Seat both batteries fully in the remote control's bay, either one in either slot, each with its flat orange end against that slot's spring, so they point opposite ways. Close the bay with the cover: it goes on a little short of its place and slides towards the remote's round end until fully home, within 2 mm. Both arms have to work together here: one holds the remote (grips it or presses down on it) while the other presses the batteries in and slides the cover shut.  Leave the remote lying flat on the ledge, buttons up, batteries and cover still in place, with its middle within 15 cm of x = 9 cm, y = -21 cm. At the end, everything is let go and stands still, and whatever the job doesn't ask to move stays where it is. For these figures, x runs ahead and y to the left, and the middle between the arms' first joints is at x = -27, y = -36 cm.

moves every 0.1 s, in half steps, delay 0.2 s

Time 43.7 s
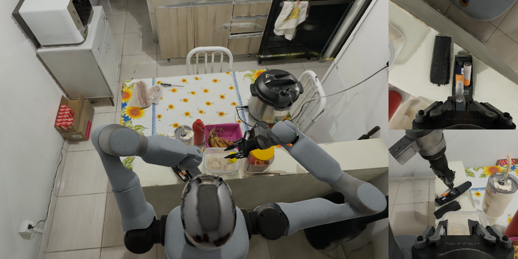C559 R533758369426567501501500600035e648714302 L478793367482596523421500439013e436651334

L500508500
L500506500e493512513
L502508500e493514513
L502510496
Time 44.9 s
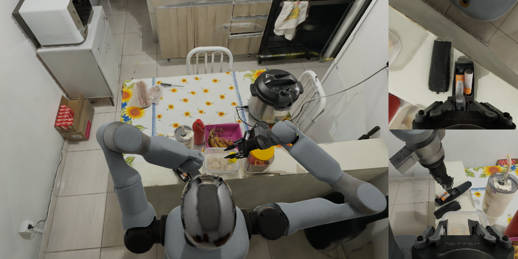C559 R533758369426567501501500600035e648714302 L479798366482595523421500439013e437656339

L505502493
L503502496
hold
hold
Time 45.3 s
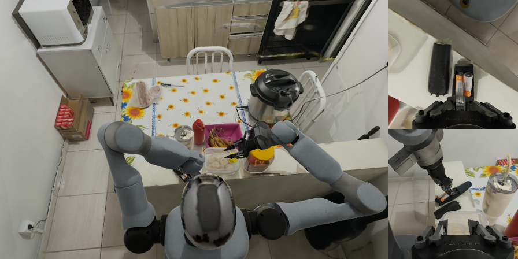C559 R533758369426567501501500600035e648714302 L480798365482595523421500439013e438656340

hold
L500502500500500500514
L500502500
hold
L500500500500500500494
L500500498500500502491
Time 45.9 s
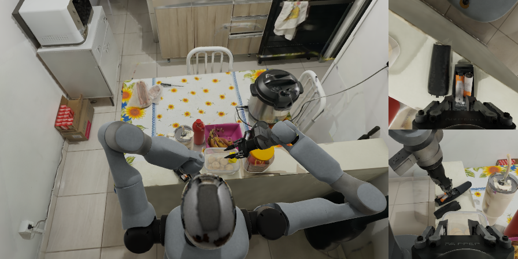C559 R533758369426567501501500600035e648714302 L480799365482595524421500439025e438656340

L500500500500500502493
hold
hold
hold
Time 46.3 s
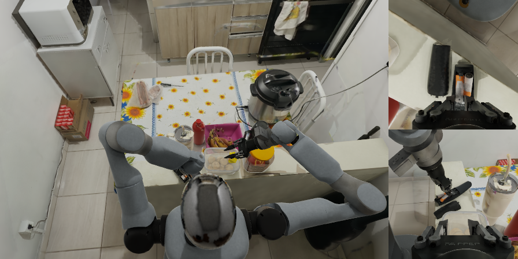C559 R533758369426567501501500600035e648714302 L480799365481595524421499439017e438656340

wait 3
L500488500
L500476500
L500472502
L496474502500500496500
L493474505496500497500
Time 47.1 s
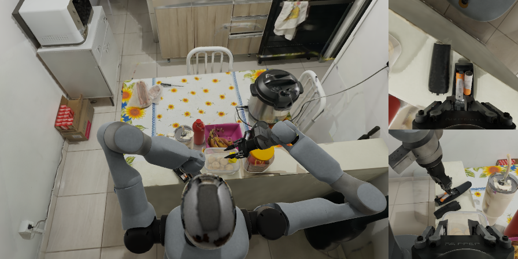C559 R533758369426567501501500600035e648714302 L480796365481595523421499439017e437655338

L491478509
L490486519497500494500
L482494520493500493500e451510492
L480496520493498495500
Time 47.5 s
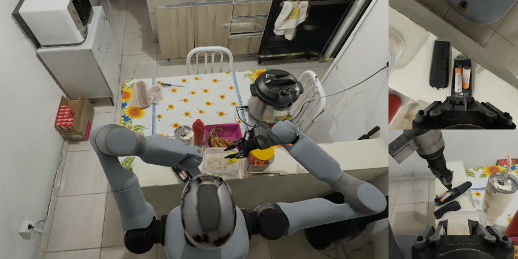C559 R533758369426567501501500600035e648714302 L479792366484597520420499440017e432653334

L484502520493498493500
L481504522491498493500
L482504518493498495500
L486502518495498495500
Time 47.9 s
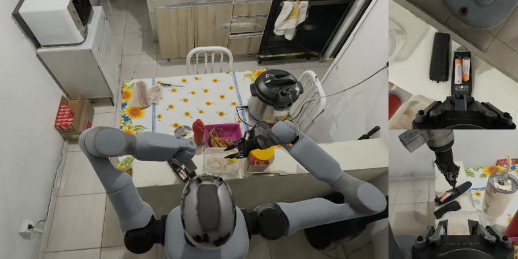C559 R533758369426567501501500600035e648714302 L475792369489598514420499440017e424655333

L484502516491498493500e462520501
L486502516493498495500e466520502
L488502516493498493500
L490504513491500493500
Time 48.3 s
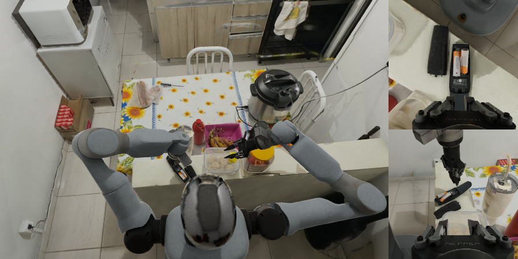C559 R533758369426567501501500600035e648714302 L472792372492599509421499439017e418658333

L486502518493498495500
L490502513495498495500
L489502511493498495500
L489502509493500495500
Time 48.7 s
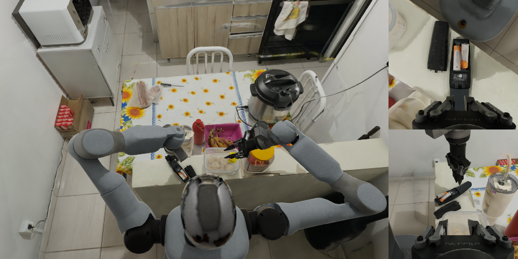C559 R533758369426567501501500600035e648714302 L470793375497600503421500439017e413661333

L493500509
L493502507496498497500
L493502507493500495500
L491502509493498495500
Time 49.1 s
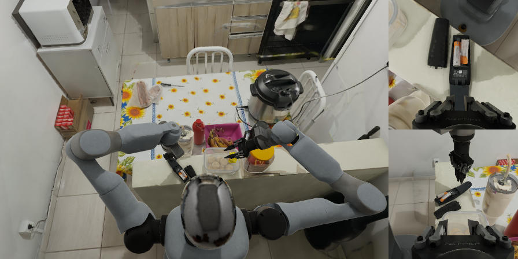C559 R533758369426567501501500600035e648714302 L469793376500600500421500439017e411663333

L493500509496498497500
L495502507495498495500
L495502507493500495500
L491502507491500495500
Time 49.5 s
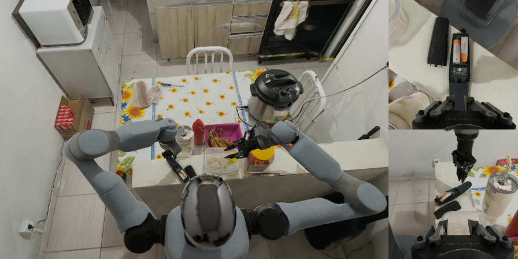C559 R533758369426567501501500600035e648714302 L468793377504600495421500439017e409665334

L495500507496498497500
L495502507495498495500
L495502505491498493500
L493500509493498495500
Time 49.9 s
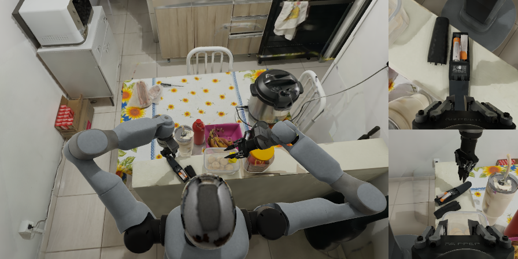C559 R533758369426567501501500600035e648714302 L467793378507599491421500439017e407667334

L493500509495498495500
L495502507493498493500
L495502505494498497500
L497500504
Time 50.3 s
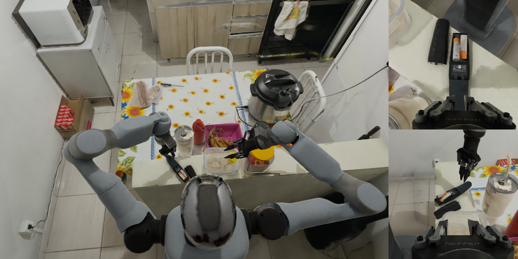C559 R533758369426567501501500600035e648714302 L466794379512598485421500438017e406669335

hold
hold
hold
L500500500500500498540
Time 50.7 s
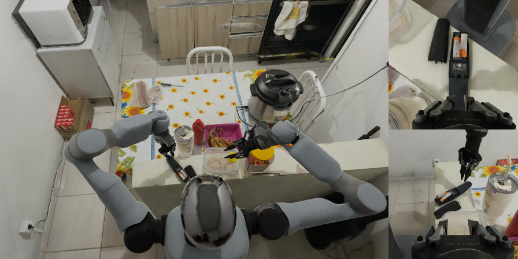C559 R533758369426567501501500600035e648714302 L466794379512598484422500438017e405670336

L500500500500500498540
L498500500500500500534
L500500500500500500515
L500500500500500500505
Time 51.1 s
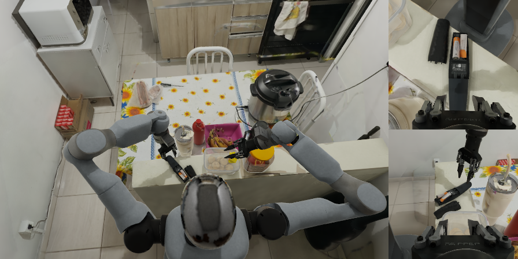C559 R533758369426567501501500600035e648714302 L466794379513598483422500438051e405670336

hold
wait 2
L500508500
L500518502
L500522500
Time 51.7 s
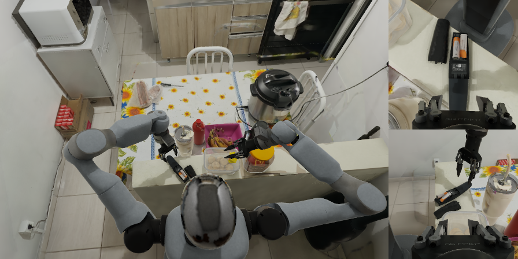C559 R533758369426567501501500600035e648714302 L466794379513598483422500438061e405670336

L500518500
L500512500
L500512500
L498512502
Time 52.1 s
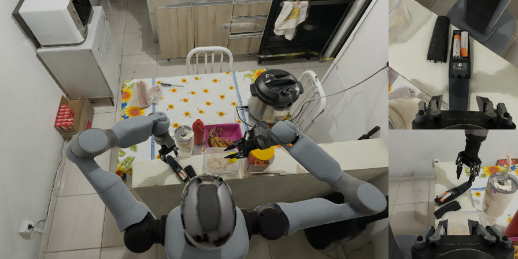C559 R533758369426567501501500600035e648714302 L466797379513598483422500438061e406672337

L498514500
L500508502
L500508500502502500500
L500508502
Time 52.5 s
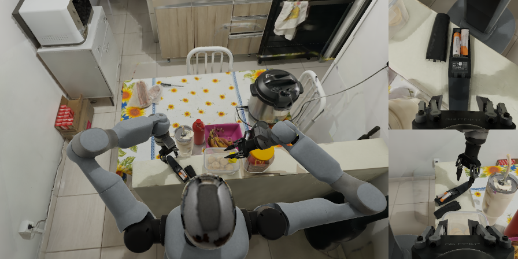C559 R533758369426567501501500600035e648714302 L466800379513598483422500438061e406673338

L500510496
L500508498
L500508498
L500510500
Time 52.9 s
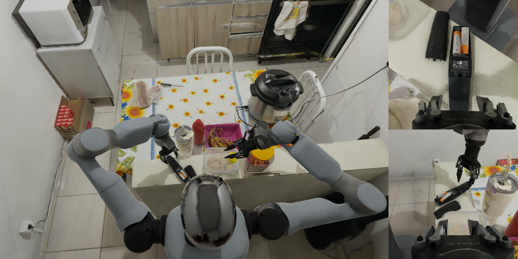C559 R533758369426567501501500600035e648714302 L466801380513598484421501438061e406674339

L500512500
L500508500
L500506500
L500508500
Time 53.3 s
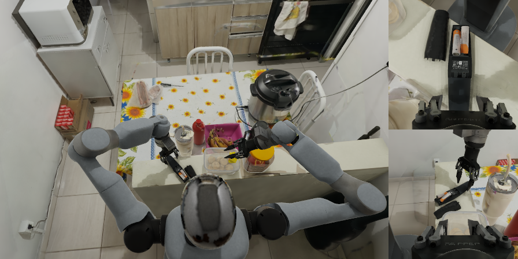C559 R533758369426567501501500600035e648714302 L466803379513598484421500438061e406674339

L500508500
L500508500
L500508502
L498506500
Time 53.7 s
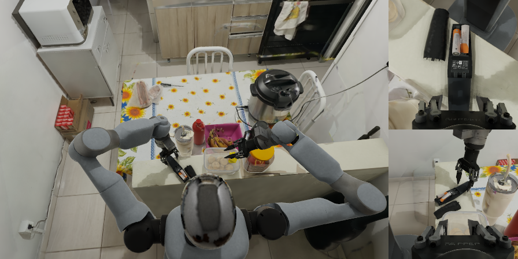C559 R533758369426567501501500600035e648714302 L466804379513598484421501438061e406675340

hold
hold
hold
hold
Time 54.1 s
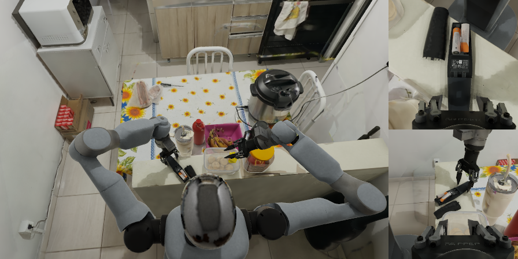C559 R533758369426567501501500600035e648714302 L466805379513598484421500438061e406675340

R490504497500502500472 L500502500500502500467
R479510494500502498472 L500502500500502500467
R473512489498502496482 L502500500500500500477
R471512489 L500500500500500500488
R471514489500502496500 L500500500500500500488
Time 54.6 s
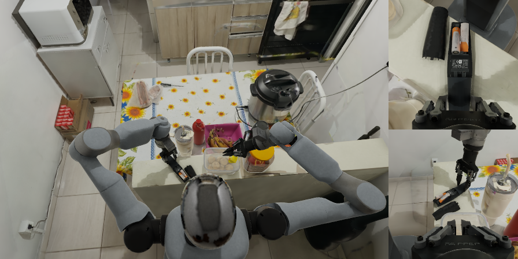C559 R530759369427568503503500600008e648714303 L466805379513598484421500439041e406675340

R473514489 L500500500500500500487
R472512487500502496500
R483510492
R480508488
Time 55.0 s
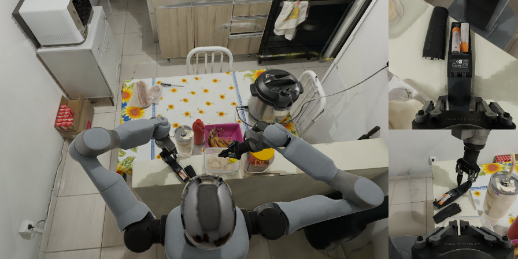C559 R525761368428570504506500600005e647713307 L466805379513598484421500439041e406675340

R477510493498502498500e494480517
R473512489498502496500e492474521
R475514491499502494500
R473512489500502496500
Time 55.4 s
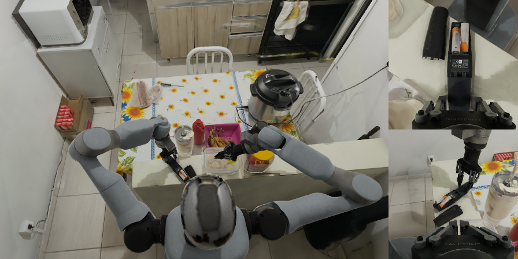C559 R520763367430571505508501600005e646710311 L466805379513598484421500439041e406675340

R472512487500502496500
R474514487498502496500
R481508490e492472515
R481508492500502498500e490464515 L500496500
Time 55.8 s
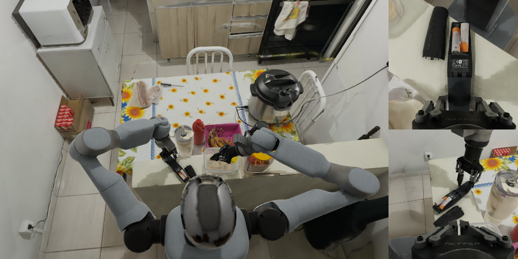C559 R515765366432573506510501599005e644707315 L466805379513598484421500439041e406675340

R479512494502504496500 L500490500
R475514489500502496500 L500488500
R474514487498502496500 L500486500
R475512489499502494500e477456529 L500486500
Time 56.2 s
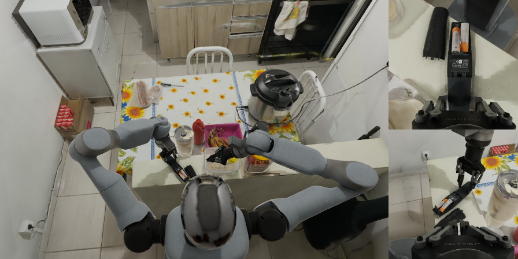C559 R511767365433574508513501599005e641702320 L466804380513598484421500439041e406675340

R473512489499502494500e473446529 L502486500
R483510492 L502490500
R483510492500502496500 L498490498
R477512493500504496500e471454524 L492490497500496500490
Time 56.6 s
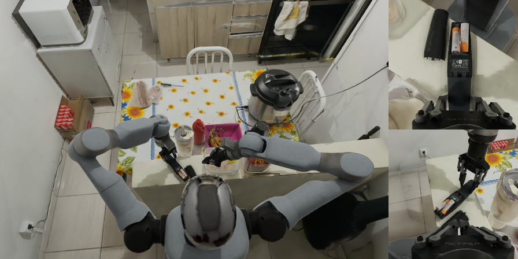C559 R505769364435576509515502599005e637695326 L466802380513598484421500439041e406674339

R472514487500504496500e461442529 L490490497
R479516490499504494500 L489492495498496500490
R476514489499502494500 L491492495498494500490
R481508492e464454518 L492492497
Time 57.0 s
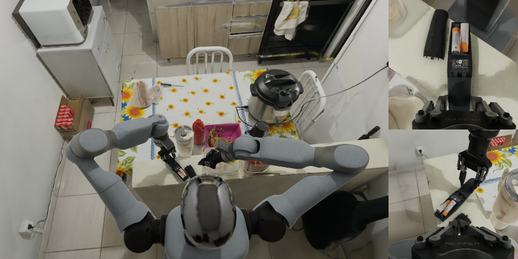C559 R500772363438578511519502598005e630686331 L464801379513598484422500437041e404673337

R481508490500502496500e456442515 L490494497500496500490
R483514494499506492500 L487498495500494500490
R477514491499504494500 L485498494500494500490
R473512491499504494500e442452523 L485498496500494500490
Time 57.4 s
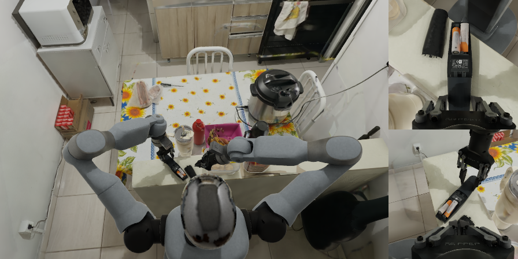C559 R496774362441580512523502597005e622678336 L462800379514598485425500434041e403673336

R479510492e445448513 L490498497
R486512498501504494500 L490498497500494500490
R482512498499508494500 L485498496500492500490
R473512493499506494500 L483498494500492498490
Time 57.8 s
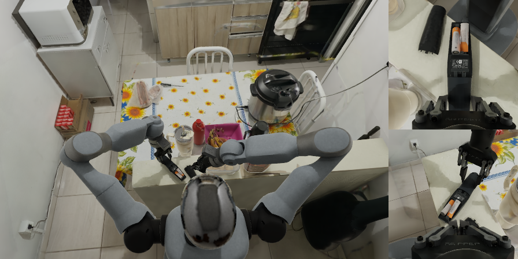C559 R492776360444582513525502597005e613671340 L459800378514598485427500431041e401673334

R477510497499504494500e441464513 L487498495500494498490
R477510497499504494500e437460510 L485498496500492500490
R480512500499508492500 L481496494500490500490
R477514497499508492500 L479498494500490500490
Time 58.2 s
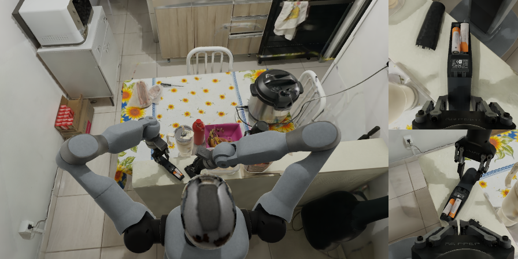C559 R487778359448584514530502595005e603666344 L456800377515598486431500428041e398673331

R473512497499508492500 L479498492500490500490
R473516495499508490500 L477498493500490500490e471512475
R478512499499506492500e445488513 L481498494500490500490e475512479
R480510498499508494500 L483498494500490500490
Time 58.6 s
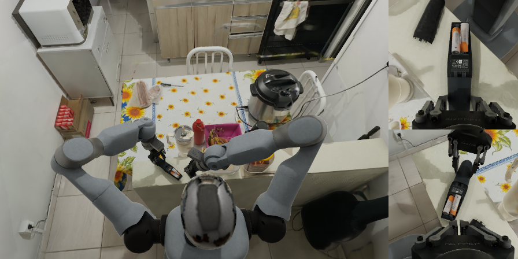C559 R483781358454587516537502593005e591661347 L451800376516598487437500423041e395674328

R480510500499510492500 L481498492500490500490
R482508498499506494500 L483498494500492498490
R484510502e482518520 L485498494500492498490
R486512500500502498500e493528527 L485496494500490500490
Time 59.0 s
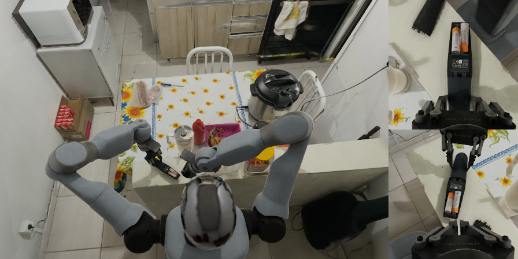C559 R479784358461590518543500590005e580660350 L447800375517598488443500418041e390675323

R487510495 L487496495500490500490
R486508498 L487498495500492500490
R490510499 L487500495500492500490
R490510499e501528522 L489500495500492500490
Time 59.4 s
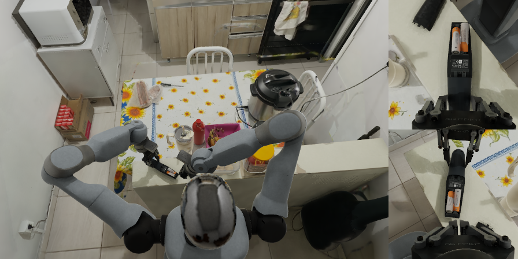C559 R477786357462591518543500590005e578663353 L444800374518598490448500415041e388676321

R494506501e509532523 L496500497500494500490
R492504499 L498502498500494498490
R492504501 L496504498500494498490
R492506501 L494504499500494500490
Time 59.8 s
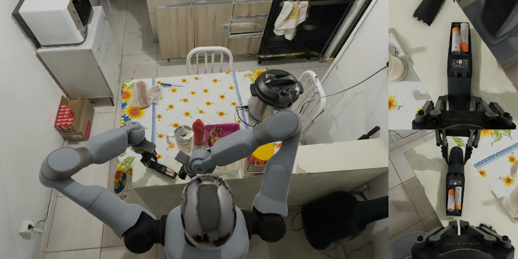C559 R476788357462591518543500590005e577667356 L442801373518598490452500412041e386676319

R494506501e504524516 L496502500500494500490
R494506503e506528517 L500504500
R492506499 L500506500
R492504501 L500508498
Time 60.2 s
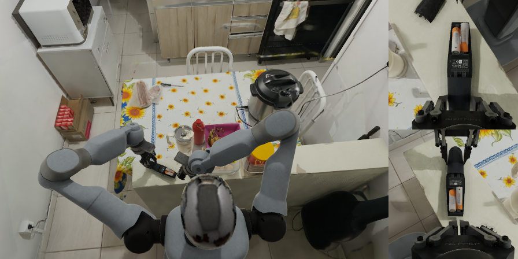C559 R475789357462591518543500590005e577669358 L441802373518598491456500410041e385677318

R494502501 L500506498
R494504501e503520512 L500506498
R494506501e504524514 L500508500
R494504499 L500508500
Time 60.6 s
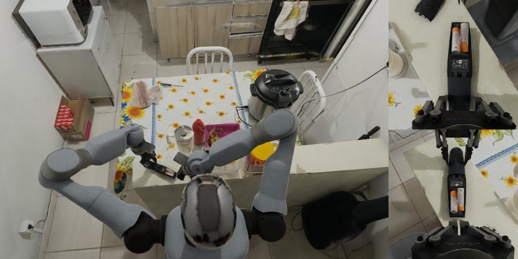C559 R474790357462591518543500590005e576672359 L441803373519598491456500410041e385678319

R494502503 L500508500
R494504503 L500508500
R494504501 L500506500
Re503516508
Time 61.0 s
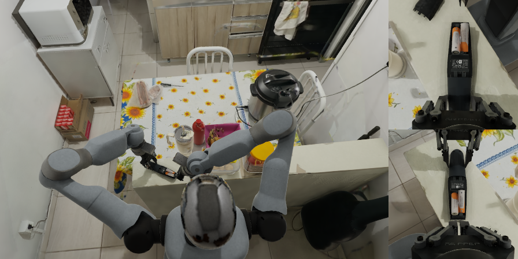C559 R473791357462591518543500590005e576675361 L441804373519598491456500410041e385678319

Re507516507
hold
hold
R500498504
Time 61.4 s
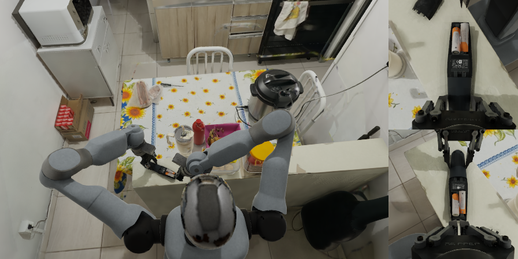C559 R472792357462591518543500590005e576676362 L441805373519598491456500410041e385678320

hold
hold
hold
hold
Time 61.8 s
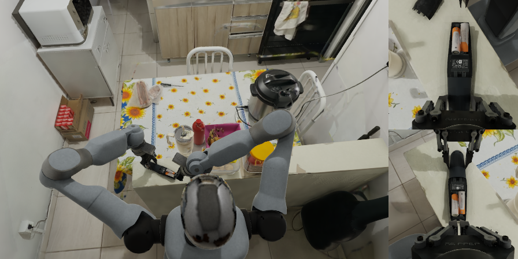C559 R472792357462591518543500590005e576677363 L441805373519598491456500410041e385678320

R498518496
R495534495
R495536493
R492528499e490536519
R488516503e496536517
R486510502
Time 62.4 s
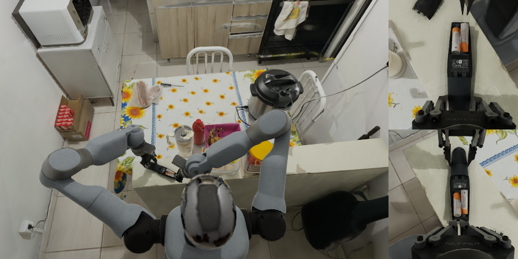C559 R471797357462591519543499590005e574681365 L441805373519598491456500410041e385678320

R489504505
R492506503
R494504501e501520508
R496504498e505522507
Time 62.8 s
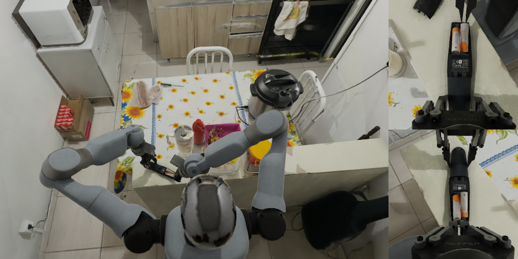C559 R469799358462591519544500590005e574685367 L441805373519598491456500410041e385678320

R503500496
R509498495
R507486495
R502474496
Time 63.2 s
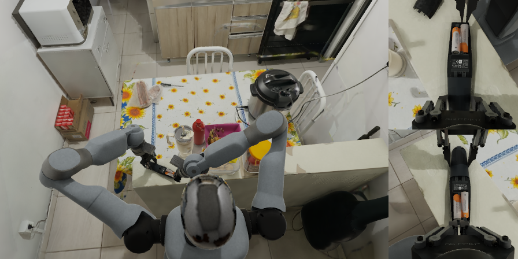C559 R469799358462591518544500590005e574687368 L441805373519598491456500410041e385678320

R486480504
R477496509
R483510506
R494516497
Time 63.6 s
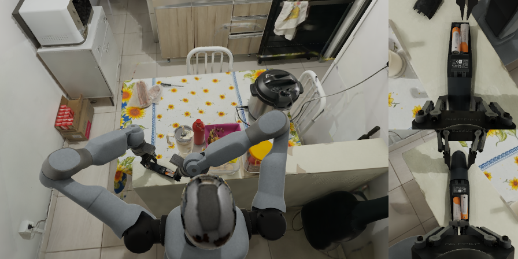C559 R468796359462590519544500590005e575686367 L441805373519598491456500410041e385678320

R499518494e499524508
R502520496e501526510
R500516496
R502516498
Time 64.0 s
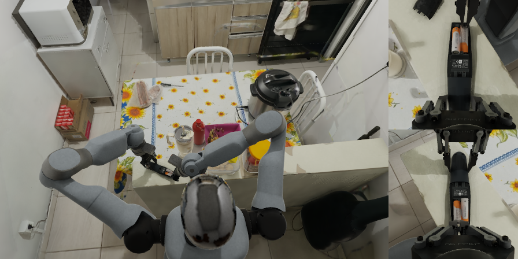C559 R467798359462590519543500590005e573688368 L441805373519598491456500410041e385678320

R504512500
R504508498
R502492498
R502478498
